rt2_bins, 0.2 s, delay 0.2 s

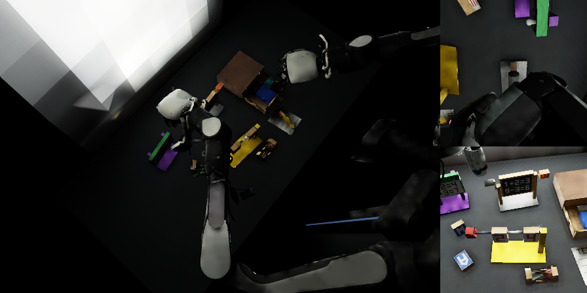R 396 -251 131, -3 -1 -100, 71 71 -3, 39, tips -48 -103 67, -48 -39 72, -30 -74 2, -42 -74 -12, -52 -71 -29. L 542 121 170, 3 -25 -97, 100 10 0, 30, tips 11 -97 78, 11 -41 79, 18 -73 14, 36 -72 6, 55 -70 -2. Camera 239 317 1011, 19 -21 -96, -76 -65 0

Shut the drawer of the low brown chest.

0 125 138 122 126 124 157 160 128 128 128 128 128 128 128 128 128 128 128 128 128 128 128 128 129 128 128 128 129 157 128 128 128 128 128 128 128 128 128 128 128 128 128 128 128
